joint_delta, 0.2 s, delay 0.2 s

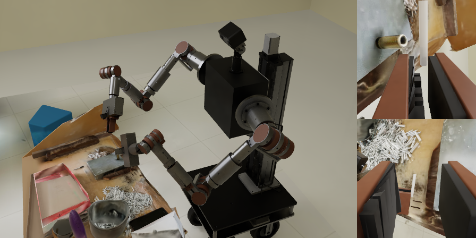R joints -40 93 95 -94 33 109 21, 677 -64 195, 32 63 -70, 27 -78 -57, 21. L joints -129 -95 117 -98 -44 84 -57, 646 11 117, 14 -79 -60, -9 -61 78, 6. Torso joints 348. Base. Camera 951 1463 1295, -31 -77 -56, -93 37 0

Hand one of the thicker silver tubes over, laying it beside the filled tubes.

R490510487526487464491499 L555499462510414342754497
